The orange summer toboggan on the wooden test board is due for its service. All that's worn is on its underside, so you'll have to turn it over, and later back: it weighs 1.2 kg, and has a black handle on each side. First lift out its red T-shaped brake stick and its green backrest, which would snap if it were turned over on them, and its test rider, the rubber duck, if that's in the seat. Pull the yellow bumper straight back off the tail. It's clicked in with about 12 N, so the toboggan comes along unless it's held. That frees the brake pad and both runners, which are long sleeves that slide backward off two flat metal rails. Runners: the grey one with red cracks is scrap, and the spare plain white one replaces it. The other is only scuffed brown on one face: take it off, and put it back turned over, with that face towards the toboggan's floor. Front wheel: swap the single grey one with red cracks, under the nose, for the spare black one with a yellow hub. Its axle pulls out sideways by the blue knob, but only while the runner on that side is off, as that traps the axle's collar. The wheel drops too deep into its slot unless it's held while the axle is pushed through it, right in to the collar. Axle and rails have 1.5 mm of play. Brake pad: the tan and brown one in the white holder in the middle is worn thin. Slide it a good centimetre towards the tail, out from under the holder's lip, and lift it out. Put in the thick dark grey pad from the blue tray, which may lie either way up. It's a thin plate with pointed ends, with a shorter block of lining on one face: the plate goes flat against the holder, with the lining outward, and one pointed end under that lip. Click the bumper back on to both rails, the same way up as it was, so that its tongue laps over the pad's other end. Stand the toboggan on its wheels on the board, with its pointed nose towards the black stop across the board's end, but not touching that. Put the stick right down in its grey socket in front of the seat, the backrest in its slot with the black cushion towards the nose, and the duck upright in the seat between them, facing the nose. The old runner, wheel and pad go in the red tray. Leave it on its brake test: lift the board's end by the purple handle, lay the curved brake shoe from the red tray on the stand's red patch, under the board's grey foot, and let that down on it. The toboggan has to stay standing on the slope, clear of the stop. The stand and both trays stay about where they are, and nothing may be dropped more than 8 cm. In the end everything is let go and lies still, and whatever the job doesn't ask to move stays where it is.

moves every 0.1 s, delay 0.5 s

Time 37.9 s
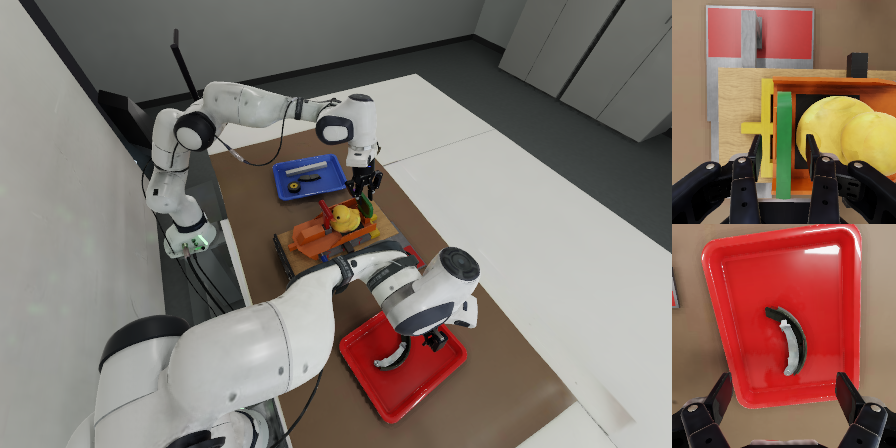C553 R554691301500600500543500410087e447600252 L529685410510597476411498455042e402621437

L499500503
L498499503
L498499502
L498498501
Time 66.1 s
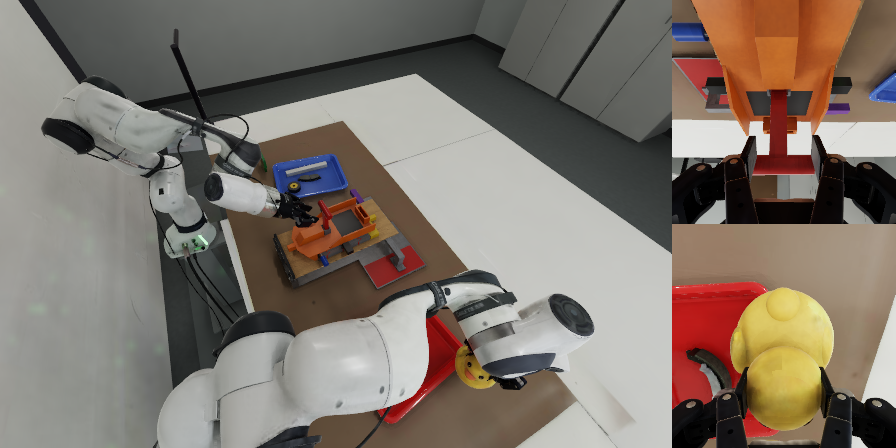C553 R592697278498600498549499413056e476612257 L485679392564570532456500590052e339602416

R514519479503500498490 L503501497
R512519485503500498490 L503502497
R509517491502499498490 L503502497
R508517493502499498490 L503502497
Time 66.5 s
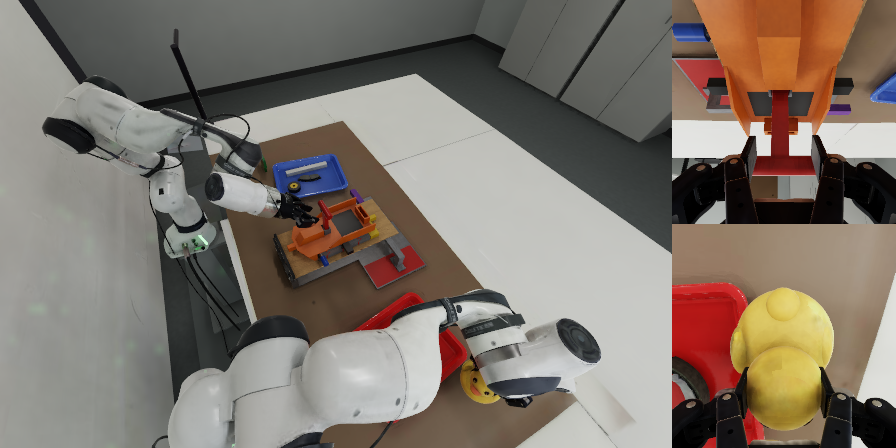C553 R596705270498600498550499413056e481615256 L485680392564570532456500590052e340602416

R507516494502499498490 L503502497
R505512494503500498490 L503502497
R504509494503500498490 L503501498
R503507495503500498490 L502501498
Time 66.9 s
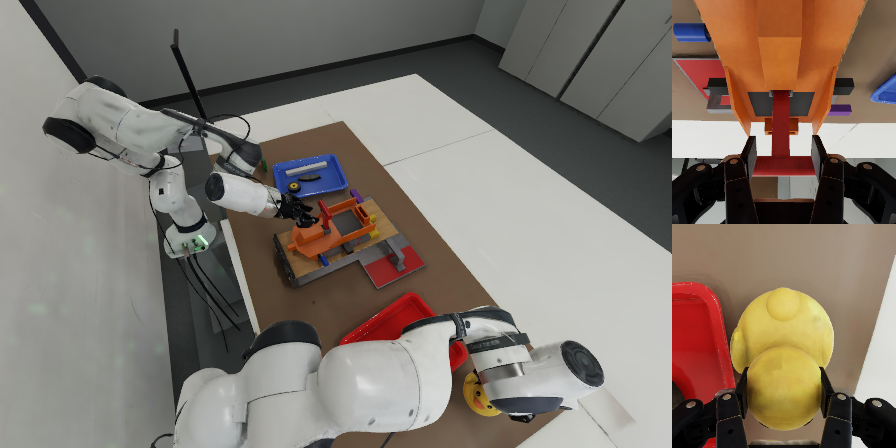C553 R599713264498600498549500413056e485618255 L485680392564570531456500590052e340602416

R502507496503500498490
R501507496503500498490
R501508496503500498490
R500508496502500498490
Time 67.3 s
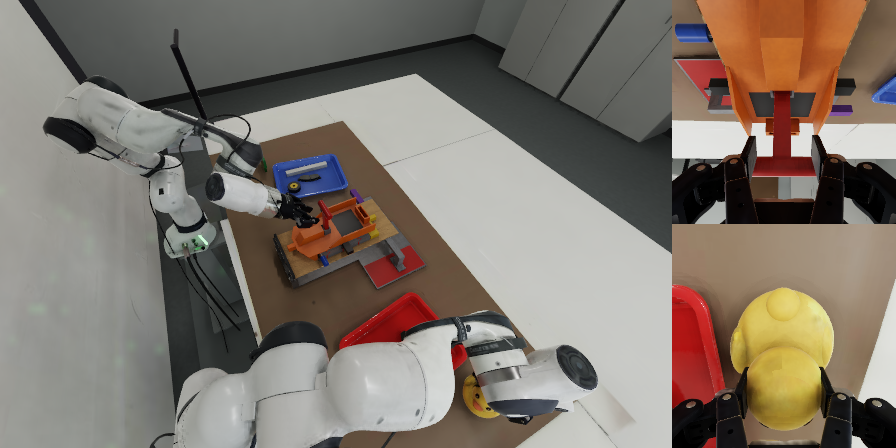C553 R600718264498600498550499413056e486620255 L485680391564570531456500590052e340602416

R500505496502499498490
R499503496503499498490
R499500496503500498490
R499499496503500498490
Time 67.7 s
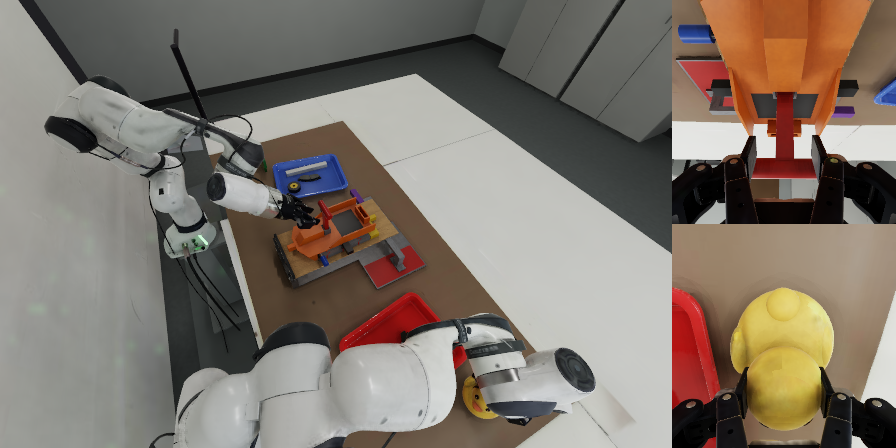C553 R601721264498600498549500413056e488621255 L486680391564571530457501590052e341602417

R498498496503500498490
R498498496502500498490
R498498497502500498490
R498498497502500498490
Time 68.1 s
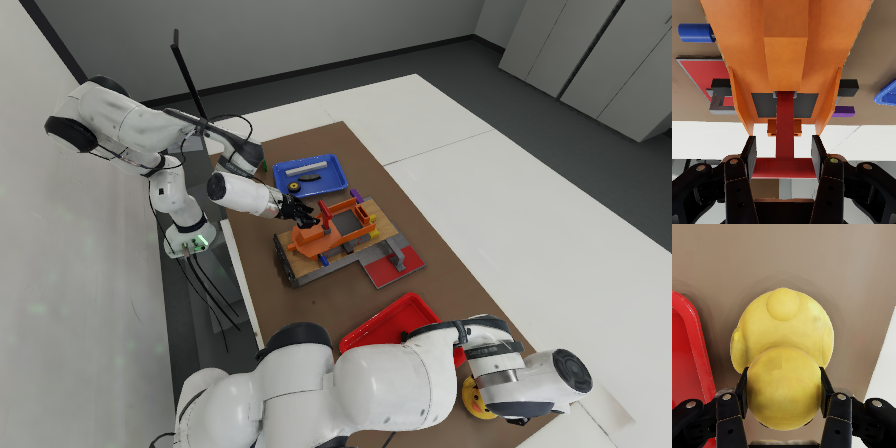C553 R601723264498600498550499413056e488621255 L486680391564571530456501590052e341602417

R498498497502500498490
R498498497502500498490
R498498497502500498490
R497499496
R496499497
R495497499
R495496501
R495495502
R495496502
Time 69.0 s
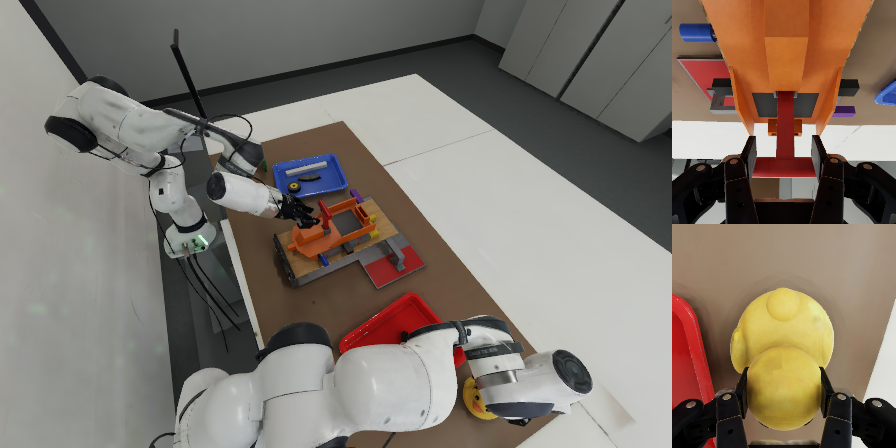C553 R602723263499600498549499413056e488621255 L486680391564571530457501590052e341602417

R495496502
R495496502
R496497502
R497498502
